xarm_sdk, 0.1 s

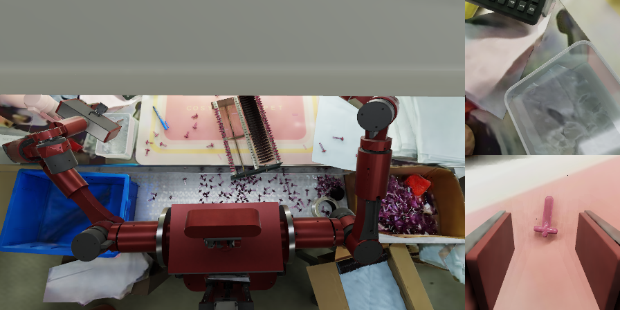R 632 -211 187, 32 -12 -94, -36 -93 0, 36. L 447 415 280, 58 -2 -81, -50 -80 -34, 92. Base. Camera 65 -20 1036, 28 -1 -96, -2 -100 0
right.set_servo_cartesian([632.2, -210.7, 187.3, -179.8, -20.2, -21.4])
right.set_gripper_position(336)
left.set_servo_cartesian([447.4, 414.8, 279.5, -157.3, -28.3, -43.2])
left.set_gripper_position(848)
base.move(0.0, 0.0, 0.0)

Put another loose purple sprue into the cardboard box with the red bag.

right.set_servo_cartesian([633.9, -214.2, 180.3, -180.3, -20.3, -21.4])
left.set_servo_cartesian([447.4, 414.9, 279.5, -157.3, -28.3, -43.2])
